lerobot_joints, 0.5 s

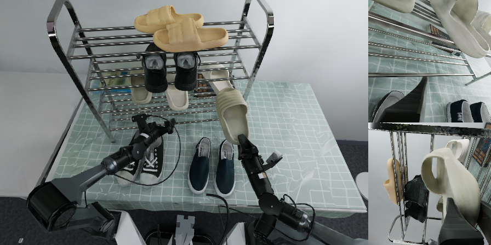R joints 56 39 -19 64 -43 25, 251 -194 299, 95 30 4, 7 -7 -100, 27. L joints -31 73 -42 -42 -13 -1, 359 104 220, 85 -37 -38, -14 -84 52, 95. Camera -113 10 907, 57 1 -82, 5 -100 3
{"right_j1.pos": 55.7, "right_j2.pos": 38.9, "right_j3.pos": -18.6, "right_j4.pos": 63.6, "right_j5.pos": -42.8, "right_j6.pos": 25.4, "right_grip.pos": 28, "left_j1.pos": -31.0, "left_j2.pos": 73.5, "left_j3.pos": -41.8, "left_j4.pos": -42.0, "left_j5.pos": -12.8, "left_j6.pos": -0.6, "left_grip.pos": 99}

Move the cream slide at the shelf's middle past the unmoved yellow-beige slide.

{"right_j1.pos": 55.8, "right_j2.pos": 38.4, "right_j3.pos": -17.7, "right_j4.pos": 64.8, "right_j5.pos": -44.0, "right_j6.pos": 25.1, "right_grip.pos": 0, "left_j1.pos": -48.5, "left_j2.pos": 90.6, "left_j3.pos": -57.6, "left_j4.pos": -79.1, "left_j5.pos": -44.6, "left_j6.pos": 43.4, "left_grip.pos": 100}
